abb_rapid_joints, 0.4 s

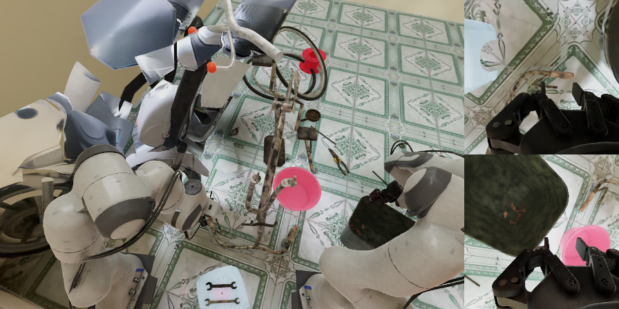R joints -38 14 1 -134 14 136 -54, 382 -647 360, -6 27 -96, -7 96 27, 49. L joints -56 20 5 -156 -31 175 39, 266 132 259, 0 0 -100, 88 48 0, 48. Camera -92 -25 1395, 54 3 -84, 9 -100 2
T_ROB_R: MoveAbsJ [-37.9,14.0,0.7,-134.2,13.7,135.9,-54.1], vmax, fine, tool0;
T_ROB_R: g_MoveTo 48.5;
T_ROB_L: MoveAbsJ [-56.2,19.9,4.7,-156.0,-30.8,175.3,38.8], vmax, fine, tool0;
T_ROB_L: g_MoveTo 48.3;

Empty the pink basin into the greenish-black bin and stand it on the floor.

T_ROB_R: MoveAbsJ [-38.1,13.7,0.8,-134.5,13.6,137.7,-56.5], vmax, fine, tool0;
T_ROB_R: g_MoveTo 48.1;
T_ROB_L: g_MoveTo 48.0;
